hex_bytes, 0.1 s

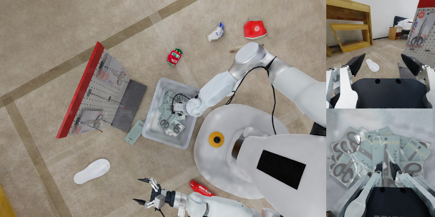R 82 1143 41, -33 94 1, 3 1 100, 18. L -130 790 -360, -97 11 20, 20 0 98, 95. Camera 1184, 0 100 4, 100 0 0

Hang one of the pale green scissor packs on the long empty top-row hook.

804801806800800800F21800800800800800800000
